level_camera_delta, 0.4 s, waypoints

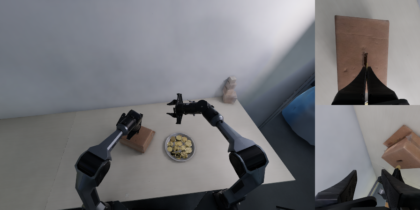R 52 634 500, -67 59 45, -7 56 -82, 45. L -157 750 437, -14 95 26, 41 -18 89, 1. Camera 915, -2 77 64, 100 3 0

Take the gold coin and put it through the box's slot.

R500500500500500500501 L500498504501500502499
